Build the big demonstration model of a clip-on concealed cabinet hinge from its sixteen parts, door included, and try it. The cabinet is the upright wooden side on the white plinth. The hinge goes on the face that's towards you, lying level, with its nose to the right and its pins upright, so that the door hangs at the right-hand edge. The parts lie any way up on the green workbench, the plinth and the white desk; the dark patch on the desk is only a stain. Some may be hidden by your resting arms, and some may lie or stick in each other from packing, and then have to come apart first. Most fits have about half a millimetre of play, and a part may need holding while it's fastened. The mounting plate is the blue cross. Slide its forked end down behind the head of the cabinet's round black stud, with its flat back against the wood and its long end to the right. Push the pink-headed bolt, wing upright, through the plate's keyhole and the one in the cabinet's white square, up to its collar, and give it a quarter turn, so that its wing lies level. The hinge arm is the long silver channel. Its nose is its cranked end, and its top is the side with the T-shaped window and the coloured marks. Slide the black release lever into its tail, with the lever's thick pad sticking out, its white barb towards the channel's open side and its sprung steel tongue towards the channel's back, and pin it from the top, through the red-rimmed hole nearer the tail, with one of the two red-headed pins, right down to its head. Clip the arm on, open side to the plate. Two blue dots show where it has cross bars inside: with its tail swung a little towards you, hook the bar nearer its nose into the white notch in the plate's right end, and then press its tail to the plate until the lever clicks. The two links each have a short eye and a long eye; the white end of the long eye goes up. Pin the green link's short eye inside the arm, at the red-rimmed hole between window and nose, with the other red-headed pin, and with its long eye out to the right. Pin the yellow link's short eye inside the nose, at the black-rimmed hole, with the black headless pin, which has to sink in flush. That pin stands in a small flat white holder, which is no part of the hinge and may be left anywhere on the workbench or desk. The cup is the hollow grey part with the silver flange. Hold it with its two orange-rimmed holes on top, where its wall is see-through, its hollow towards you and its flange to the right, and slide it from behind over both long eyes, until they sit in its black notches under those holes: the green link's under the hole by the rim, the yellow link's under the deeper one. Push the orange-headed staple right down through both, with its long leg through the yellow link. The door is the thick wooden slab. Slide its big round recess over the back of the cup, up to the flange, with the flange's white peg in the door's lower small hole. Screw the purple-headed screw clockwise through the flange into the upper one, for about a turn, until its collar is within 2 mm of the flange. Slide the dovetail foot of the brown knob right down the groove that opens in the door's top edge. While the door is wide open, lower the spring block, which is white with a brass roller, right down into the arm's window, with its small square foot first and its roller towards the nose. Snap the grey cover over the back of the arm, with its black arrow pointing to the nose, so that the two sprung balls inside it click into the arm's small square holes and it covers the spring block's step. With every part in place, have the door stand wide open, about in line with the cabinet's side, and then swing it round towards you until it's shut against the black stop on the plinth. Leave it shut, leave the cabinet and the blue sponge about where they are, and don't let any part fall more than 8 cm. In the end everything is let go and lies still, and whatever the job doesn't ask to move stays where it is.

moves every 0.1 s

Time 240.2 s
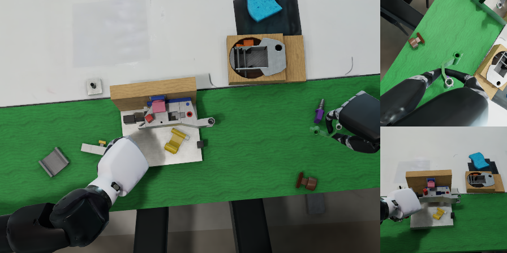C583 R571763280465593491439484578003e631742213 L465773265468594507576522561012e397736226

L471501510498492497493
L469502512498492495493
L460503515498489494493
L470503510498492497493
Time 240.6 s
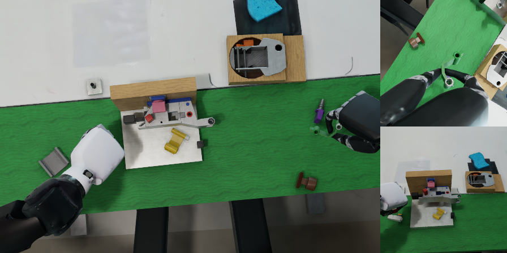C583 R571763280465593491439484578003e631742213 L454773270473596502572519567012e390733218

L471503509499492496493
L470502511500492494493
L460503514500490493493
L470503509499493496493
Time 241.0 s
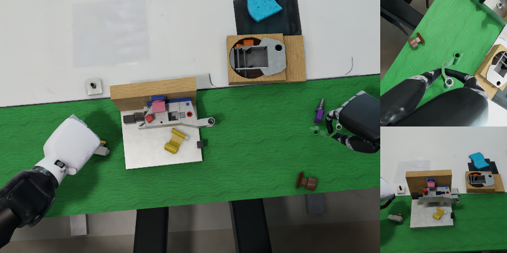C583 R571763280465593491439484578003e631742213 L444773274481598500567513573012e385732210

L470503508500493497493
L468501511501493495493e491502481
L463502512501491494493e491502479
L471502508501492496493
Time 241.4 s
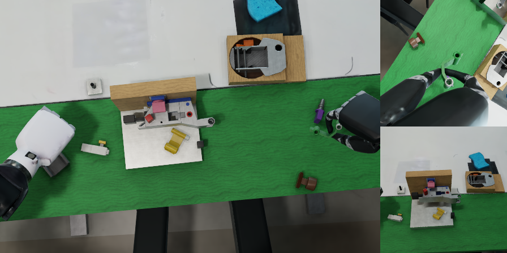C583 R571763280465593491439484578003e631742213 L433773278487599500561508579012e382731204

L477503504501495497493
L480502504501496497493
L479501504501496498493
L482501503501496498493
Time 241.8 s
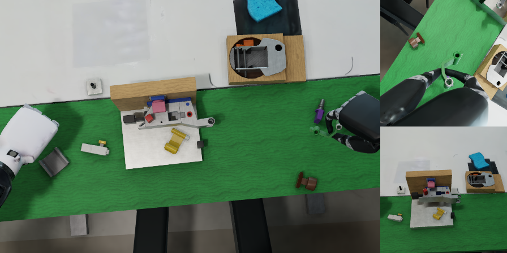C583 R571763280465593491439484578003e631742213 L427773280491600501558504581012e380730201

L486501502501497498493
L488501502501497498493
L489501502
L490501502
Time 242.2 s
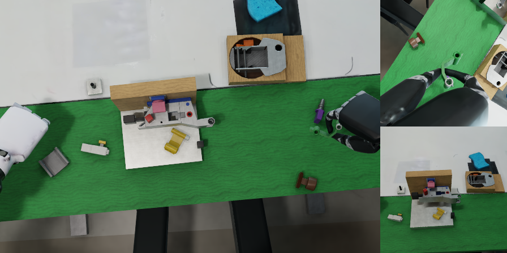C583 R571763280465593491439484578003e631742213 L423773280493600502556502583012e380730199

L490501502500498499493
L491500502501497498493
L493501501
L496501500
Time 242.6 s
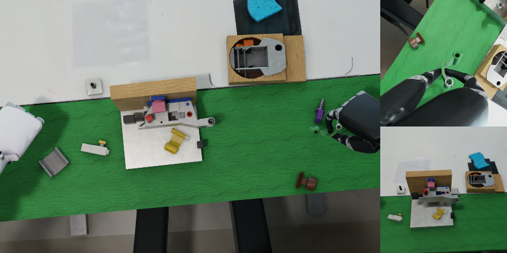C583 R571763280465593491439484578003e631743213 L421773281494600503555501584012e379730198

L498501500
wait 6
R489507508497499505500
R478514515494498510500
R472516517493497512500
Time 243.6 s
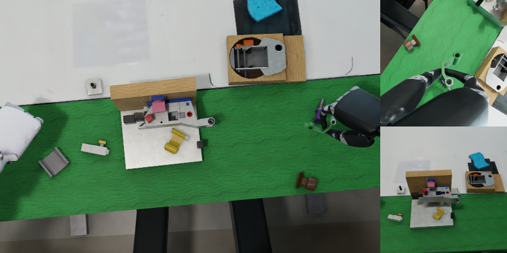C583 R567767283459590486439484578003e627745217 L420773281494600503554501584012e379730197

R467513516493497512500
R464511516493496511500
R462511515494495511500
R459509514494495511500
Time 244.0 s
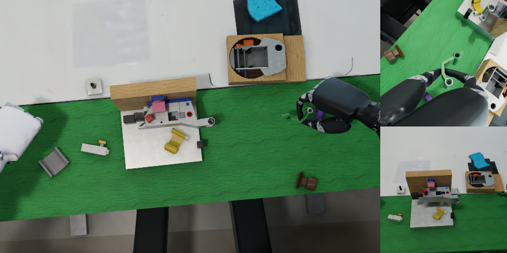C583 R556773289448582477439483577003e618751225 L420773281494600503554501584012e379730197

R458509512493495510500
R457509511493495509500
R456507509494495509500
R455507507494494509500
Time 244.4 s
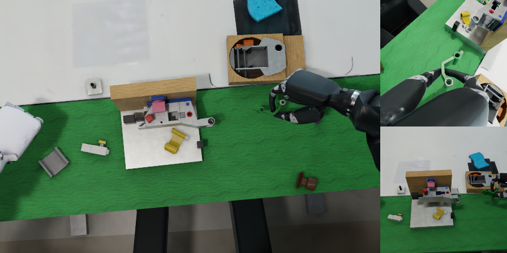C583 R543777293442574467436484575003e606755232 L420773281494600503554501584012e379730197

R456507505494494508500
R457506503494494507500
R460504501495494506500
R465503501496495505500
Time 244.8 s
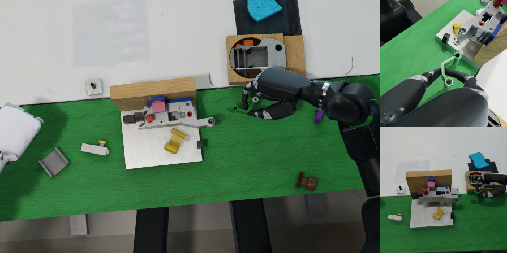C583 R530780294439567457433485572003e595757238 L420773281494600503554501584012e379730197

R471502501497496504500
R478501500498497503500
R483500499499498502500
R486499499
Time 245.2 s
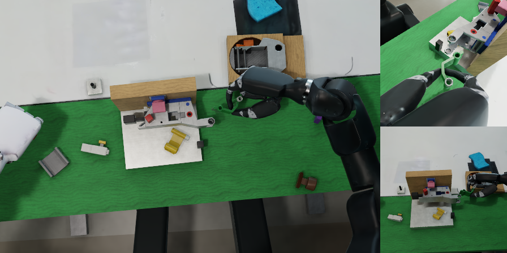C583 R522781294438564454431484571003e589758241 L420773281494600503554501584012e379730197

R488500499499499501500
R489500499
R490501499
R490501500499499501500
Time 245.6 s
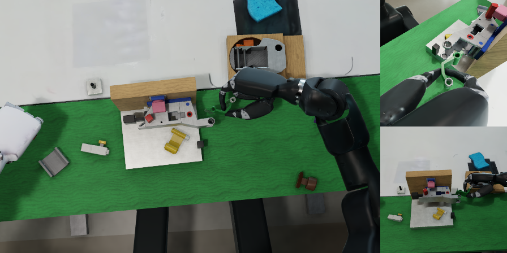C583 R519781294438563453430484570003e587758241 L420773281494600503554501584012e379730197

R491502500
R493501500
R496500499
hold
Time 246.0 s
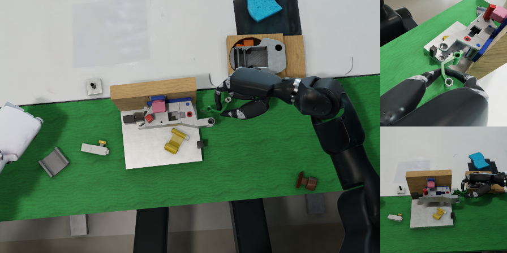C583 R517781294438562452430484570003e585758242 L420773281494600503554501584012e379730197

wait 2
R497501499
R494501499
R493500499
R493501498
R492500498500500499500
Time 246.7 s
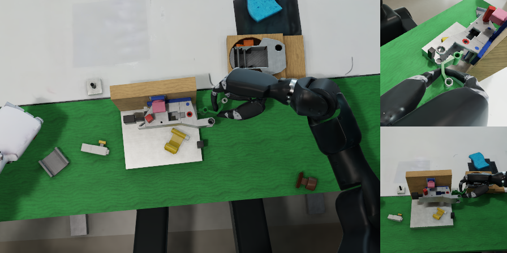C583 R515781293438562452430484569003e584758242 L420773281494600503554501584012e379730197

R493500498
R493500498
R492501499
R493501499501501499500
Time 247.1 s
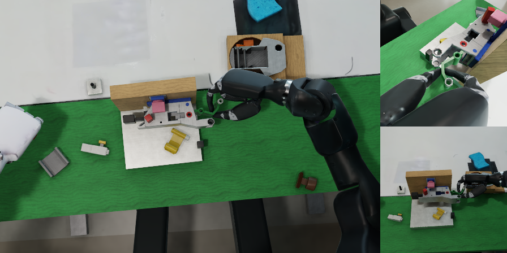C583 R513781293439563453430485570003e583759242 L420773281494600503554501584012e379730197

R495501498
R496499497
R498499499
hold
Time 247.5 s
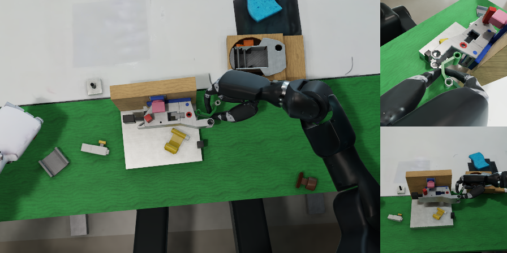C583 R512781292440564453429485569003e583759242 L420773281494600503554501584012e379730197

hold
R498501501
R497504500
R498506500
R499507500
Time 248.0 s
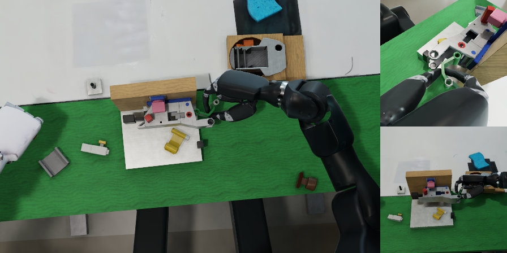C583 R511782293439564453430484570003e583759242 L420773281494600503554501584012e379730197

R499507499
R499508499
R499509500
R500500500
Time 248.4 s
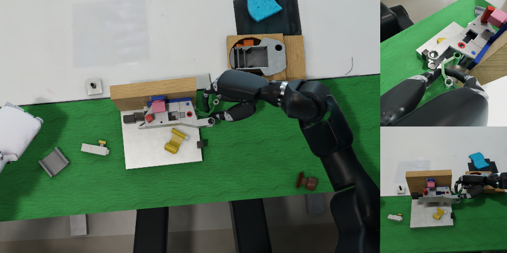C583 R511782293438564454430483569003e582760242 L420773281494600503554501584012e379730197

R500500500500500500500
R501501500
hold
R500504500500500499500
R499507500499499498500
